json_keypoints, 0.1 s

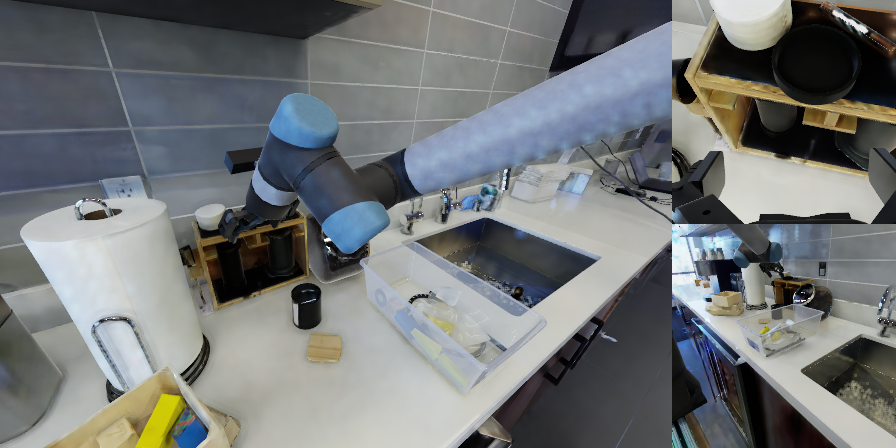R 695 335 392, 64 11 -76, 17 -99 0, 85. Camera 232 462 636, 73 -52 -45, -58 -82 2
{"arm": {"points": [618.9, 322.2, 483.7, 686.5, 386.8, 392.0, 703.9, 283.4, 392.0]}}

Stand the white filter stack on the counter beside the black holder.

{"arm": {"points": [684.7, 352.6, 534.4, 749.1, 420.3, 442.6, 771.4, 317.7, 442.5]}}
